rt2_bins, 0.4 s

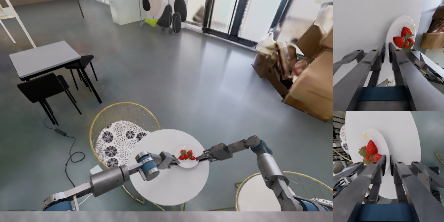R 530 -196 45, 19 55 -82, -27 -77 -58, 10. L 507 -59 45, 35 -46 -82, 50 -65 57, 9. Base. Camera 50 -1 940, 71 0 -71, 0 -100 -1

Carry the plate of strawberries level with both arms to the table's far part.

0 122 187 137 128 130 108 255 132 189 137 130 127 106 255 128 128 128
